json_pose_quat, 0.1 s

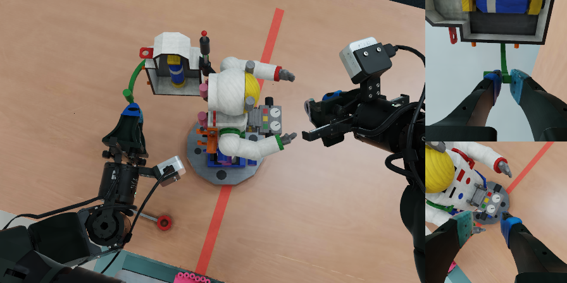R 347 -111 308, 38 58 -72, 64 -72 -25, 25. L 298 167 203, 99 13 5, 5 -1 -100, 6. Camera 60 -38 912, 30 9 -95, 28 -96 0
{"right": {"position": [0.347, -0.111, 0.308], "rotation": [0.237, -0.881, -0.286, -0.292], "gripper": 0.025}, "left": {"position": [0.298, 0.167, 0.203], "rotation": [0.541, -0.523, 0.448, -0.483], "gripper": 0.006}}

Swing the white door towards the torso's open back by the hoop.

{"right": {"position": [0.348, -0.111, 0.308], "gripper": 0.027}, "left": {"position": [0.301, 0.168, 0.204], "rotation": [0.532, -0.519, 0.456, -0.489], "gripper": 0.000}}
